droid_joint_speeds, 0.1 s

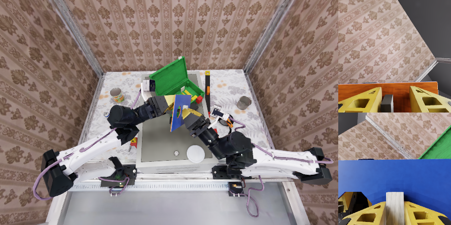R joints 79 46 41 22 38 39, 151 -45 401, 74 63 23, 55 -37 -75, 16. L joints -52 64 48 50 27 -75, 167 -4 462, 14 -86 49, -57 34 75, 26. Camera -108 3 845, 50 3 -87, 0 -100 -3

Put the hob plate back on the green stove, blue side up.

[-0.11, -0.04, 0.09, -0.30, -0.18, 0.07, 1.00, 0.07, -0.08, -0.06, -0.03, 0.09, -0.01, 0.70]
